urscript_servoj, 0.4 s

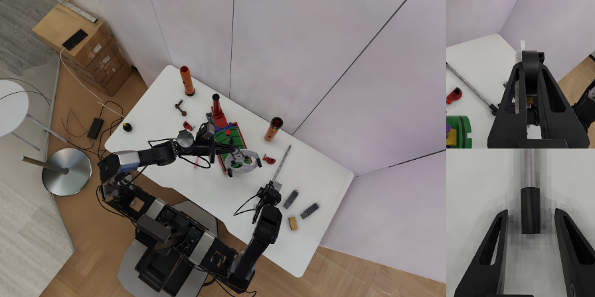R joints 7 134 -32 -54 1 5, 414 -280 20, 69 8 -72, 7 -100 -5, 38. L joints -38 113 -85 -22 -19 -28, 393 -51 392, 54 -83 -12, -70 -52 49, 12. Camera 165 -159 1323, 22 14 -97, 53 -85 0
servoj([0.1192, 2.3366, -0.5659, -0.9452, 0.0096, 0.0831]) # right
rq_move(157) # right
servoj([-0.6665, 1.9745, -1.4757, -0.3872, -0.3251, -0.4925]) # left
rq_move(224) # left

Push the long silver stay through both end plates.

servoj([0.1192, 2.3366, -0.5690, -0.9452, 0.0096, 0.0831]) # right
rq_move(172) # right
servoj([-0.6627, 1.9721, -1.4727, -0.3975, -0.3206, -0.4907]) # left
rq_move(255) # left
